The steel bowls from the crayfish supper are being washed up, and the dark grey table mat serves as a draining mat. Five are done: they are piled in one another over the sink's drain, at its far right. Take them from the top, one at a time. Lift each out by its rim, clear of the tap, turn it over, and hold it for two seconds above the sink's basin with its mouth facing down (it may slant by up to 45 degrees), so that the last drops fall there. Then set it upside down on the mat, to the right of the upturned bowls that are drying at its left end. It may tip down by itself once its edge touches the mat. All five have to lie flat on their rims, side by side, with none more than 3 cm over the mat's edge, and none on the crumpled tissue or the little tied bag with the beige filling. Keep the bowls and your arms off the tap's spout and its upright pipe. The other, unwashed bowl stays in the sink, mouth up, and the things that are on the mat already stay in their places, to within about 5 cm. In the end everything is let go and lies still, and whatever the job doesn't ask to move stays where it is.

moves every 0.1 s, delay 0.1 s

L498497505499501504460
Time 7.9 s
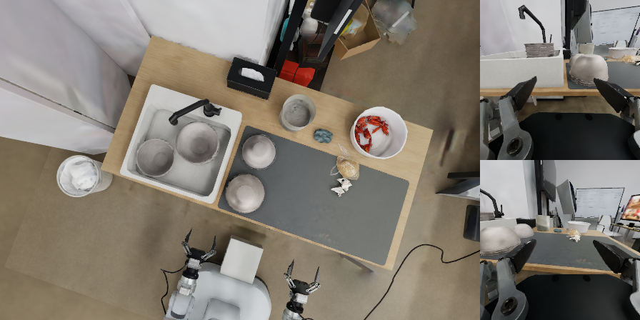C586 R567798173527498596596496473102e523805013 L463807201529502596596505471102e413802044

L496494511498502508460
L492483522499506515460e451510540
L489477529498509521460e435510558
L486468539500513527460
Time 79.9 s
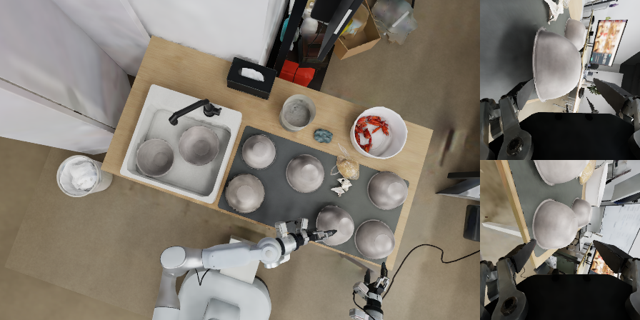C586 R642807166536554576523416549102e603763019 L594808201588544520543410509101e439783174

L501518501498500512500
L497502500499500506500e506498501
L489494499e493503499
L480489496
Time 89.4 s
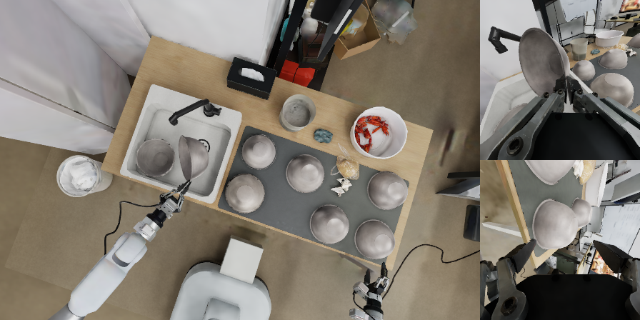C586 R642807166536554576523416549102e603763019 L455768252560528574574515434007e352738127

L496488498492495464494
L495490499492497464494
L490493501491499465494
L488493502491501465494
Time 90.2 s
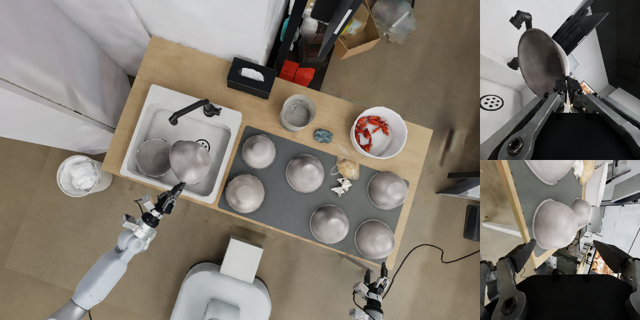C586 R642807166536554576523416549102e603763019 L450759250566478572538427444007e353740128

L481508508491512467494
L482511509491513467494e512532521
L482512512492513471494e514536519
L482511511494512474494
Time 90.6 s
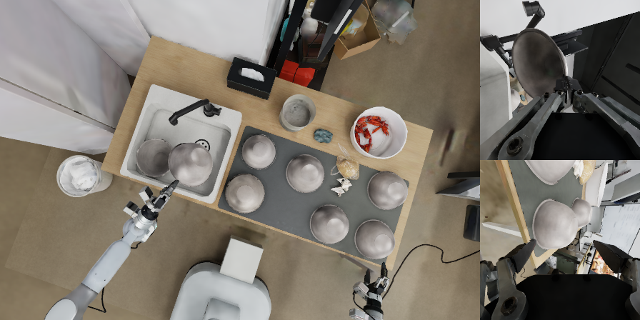C586 R642807166536554576523416549102e603763019 L445761252563456564488413453007e357748137

L484508510496509482494
L489506508497506488494
L493502505499503494495
L497500503e502509499
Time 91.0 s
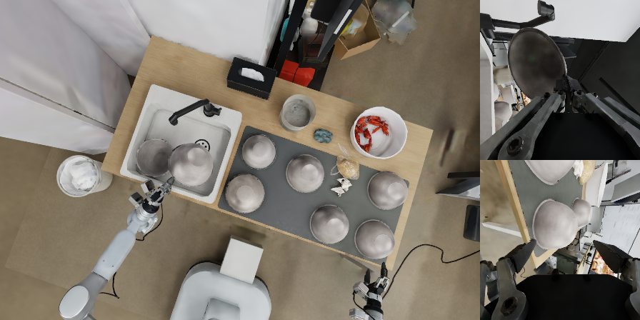C586 R642807166536554576523416549102e603763019 L441764255559445560461416461006e361757142

L498498501e500506497
L498498501
hold
hold
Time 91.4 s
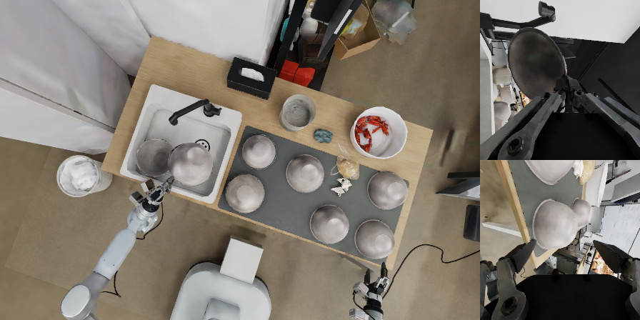C586 R642807166536554576523416549102e603763019 L441764255559445559460417462006e362759142

hold
hold
hold
hold
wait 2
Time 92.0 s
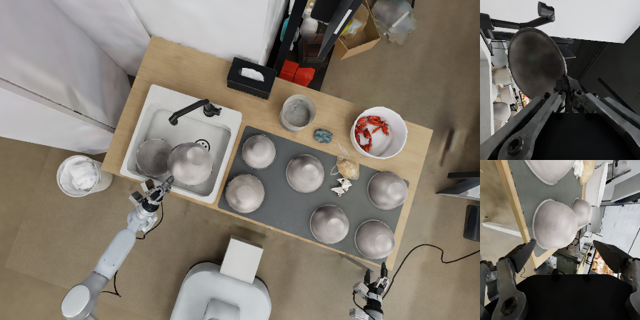C586 R642807166536554576523416549102e603763019 L441763256558445559460417461006e362759142

hold
hold
hold
hold
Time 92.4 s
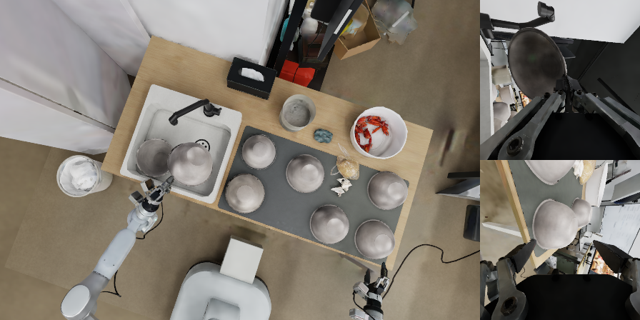C586 R642807166536554576523416549102e603763019 L441763256558445559460417461006e362759142

hold
hold
hold
hold
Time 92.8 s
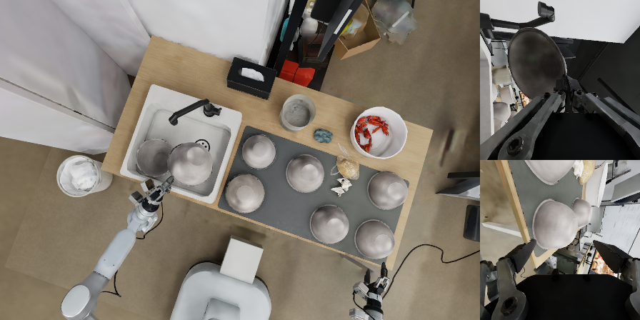C586 R642807166536554576523416549102e603763019 L441763256558445559460417461006e362759142

hold
hold
hold
hold
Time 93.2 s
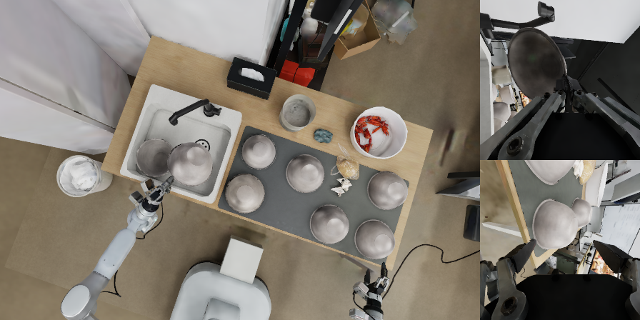C586 R642807166536554576523416549102e603763019 L441763256558445559460417461006e362759142

hold
hold
hold
hold
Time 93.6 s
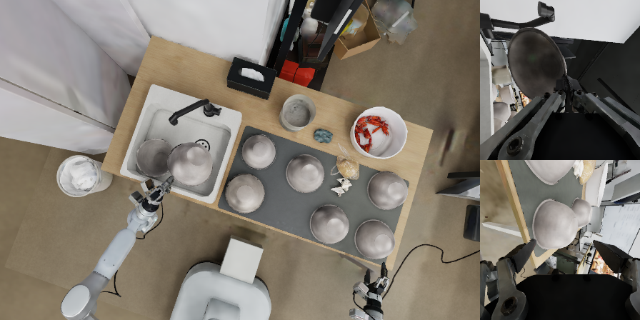C586 R642807166536554576523416549102e603763019 L441763256558445559460417461006e362759142

hold
L507501497
L515502495499501501495
L531505489498502502495
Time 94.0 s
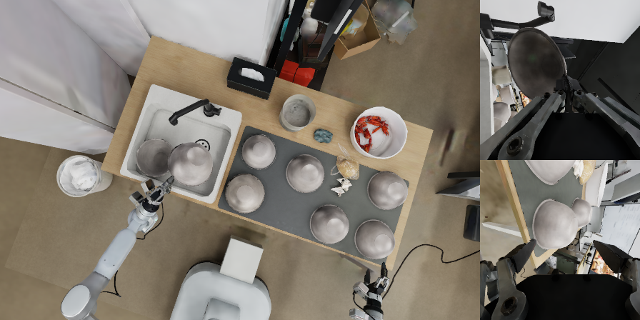C586 R642807166536554576523416549102e603763019 L442764255559445559461417461006e362760142

L541506486497503503495
L554509481496505503495e503515497
L560510478496505504495e505520497
L561508477496505503495
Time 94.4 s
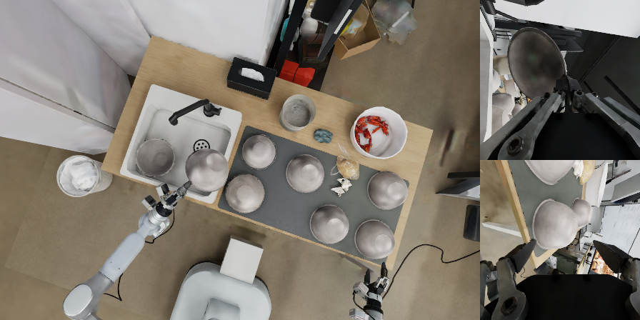C586 R642807166536554576523416549102e603763019 L459767250564451559464413467006e363762142

L562507476496505504495
L563507476496505504495
L564506475496506504495e513523504
L564507475496506505495e516527503
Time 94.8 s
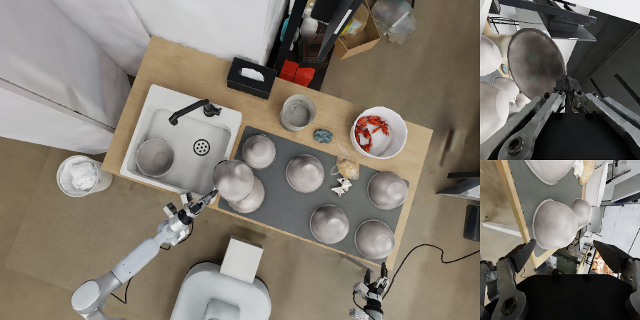C586 R642807166536554576523416549102e603763019 L484772241571459558468409474006e367769144

L561506477495505504495
L561508478495505505495
L562508477496506505495
L562509477497505505495e529529509
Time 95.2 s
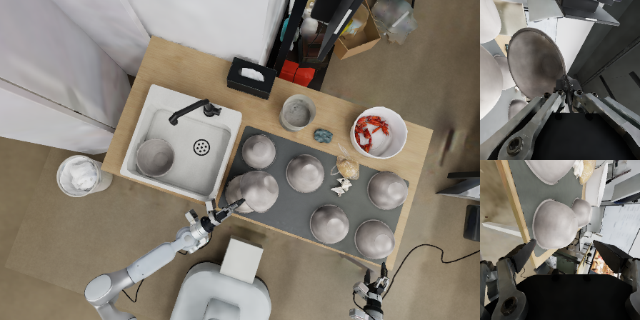C586 R642807166536554576523416549102e603763019 L509777232578469555474405483006e375779147

L562510478497505505495e533532508
L561511480496504504495
L560512482497503505495
L557513483498503505495
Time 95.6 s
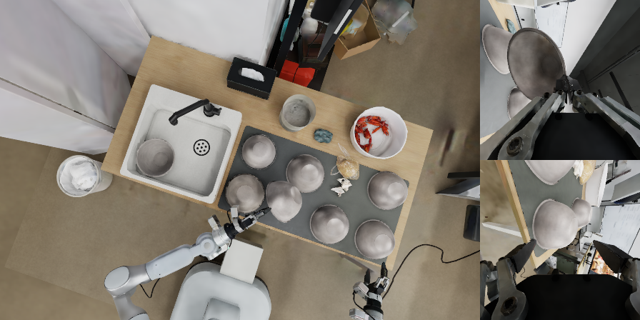C586 R642807166536554576523416549102e603763019 L534782224583478551481402489006e388789151

L554514484498504504495e539521508
L539515489498502503495e531518503
L526514494498501502495
L511517499
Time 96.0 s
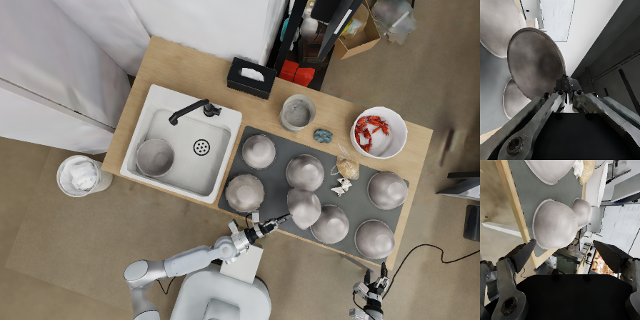C586 R642807166536554576523416549102e603763019 L553787218586484548486401493006e401796155

L505516499
L500514500
L501515499
L501509499
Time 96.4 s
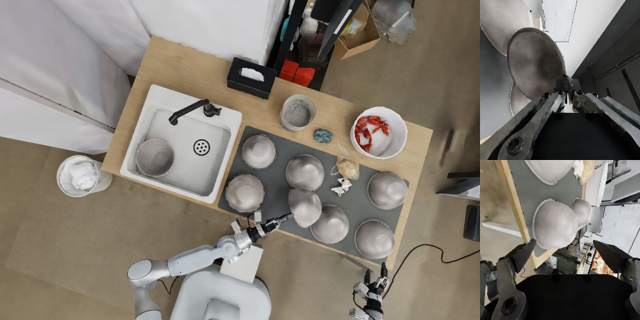C586 R642807166536554576523416549102e603763019 L554792218586485548487401493006e403797155

L501504499e502504496
L501501498e501504496
hold
hold
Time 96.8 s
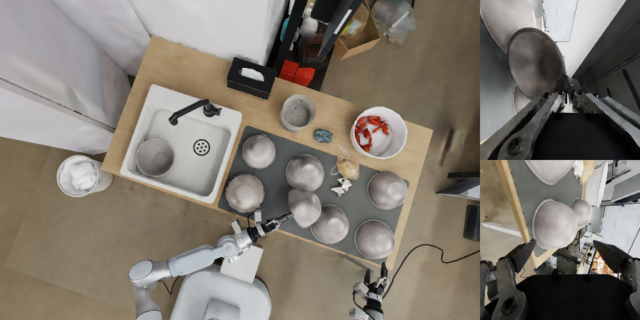C586 R642807166536554576523416549102e603763019 L555794218586485548487401493006e404798154

L497497498499505502540
L494495496498510505540
L487496499497506510540
L484500497496502513540
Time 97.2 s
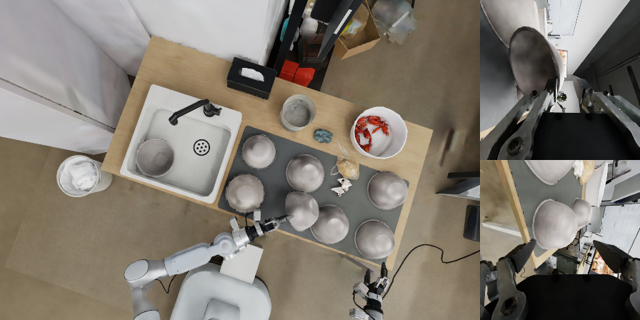C586 R642807166536554576523416549102e603763019 L553795217591492541492400497037e400795155

L487502492495501513540
L488505493495500514540
L492508495495500514532
L496511497495500514519
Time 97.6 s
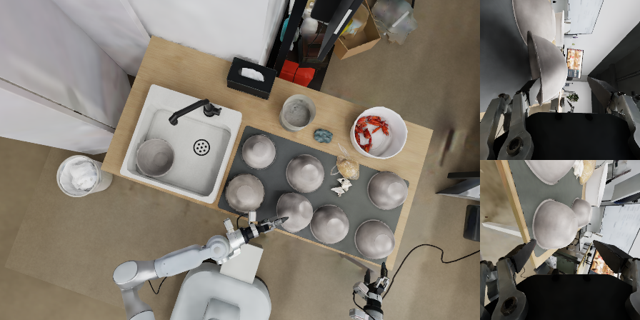C586 R642807166536554576523416549102e603763019 L548798215590514540513401505088e394788158

L500517499494500514508e507496508
L501520500494500514500e511499508
L502523500494500513500
L500527502495500514500
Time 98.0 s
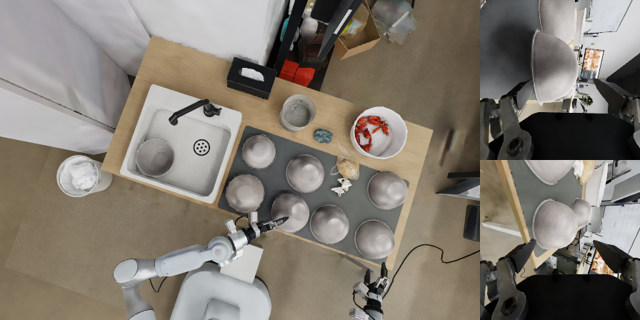C586 R642807166536554576523416549102e603763019 L547806214585536538533407514101e396786161

L500524502494500514500
L502517502494500514500
L497502501498500508500e509500505
L490492498e496503496
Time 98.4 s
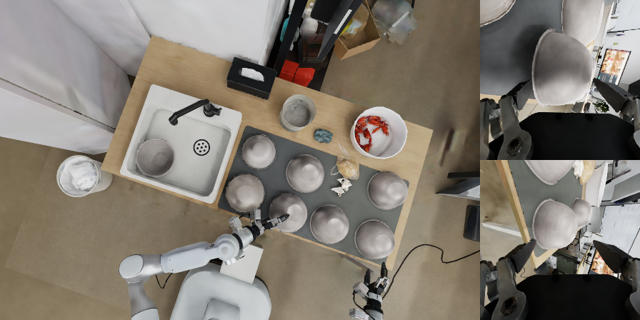C586 R642807166536554576523416549102e603763019 L547814214577554534550416520101e401783166

L481488493
L477485490
L478484490
L480485490
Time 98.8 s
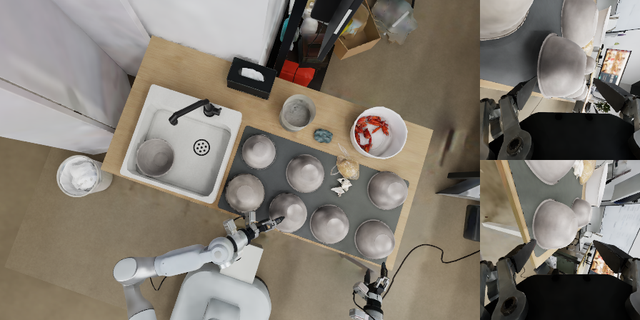C586 R642807166536554576523416549102e603763019 L540809212576555534551416520101e397783164

L484489492e488504489
L487492494e492507489
L494497496
L497500499
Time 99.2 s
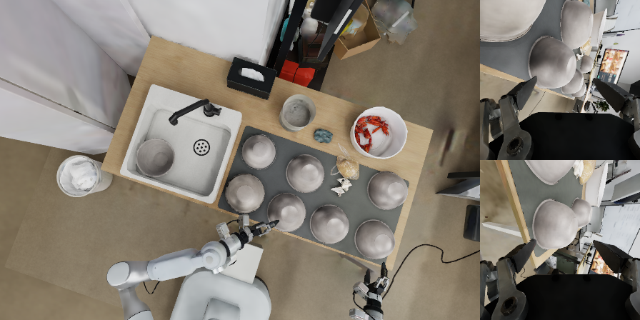C586 R642807166536554576523416549102e603763019 L535805209576554535551416520101e392783160

L499501499
hold
hold
hold
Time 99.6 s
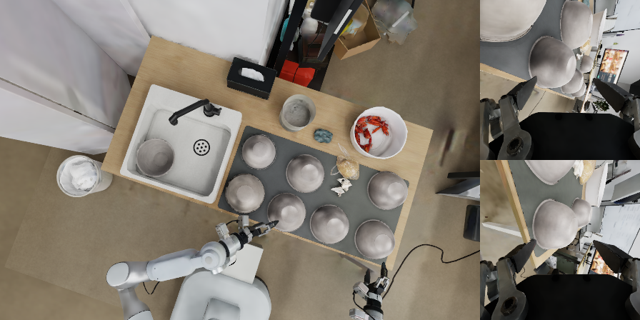C586 R642807166536554576523416549102e603763019 L534805209576554534551416520101e391783160

hold
hold
hold
hold
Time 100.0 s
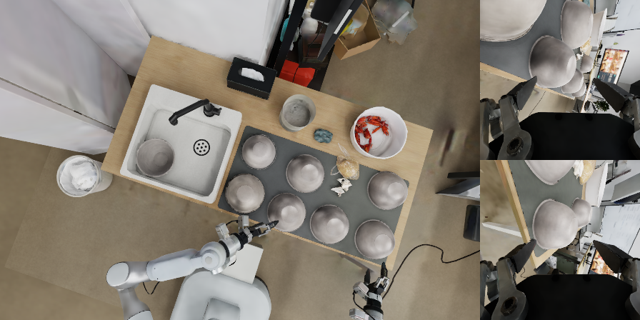C586 R642807166536554576523416549102e603763019 L534805209576555534551416520101e391783160

hold
hold
hold
hold
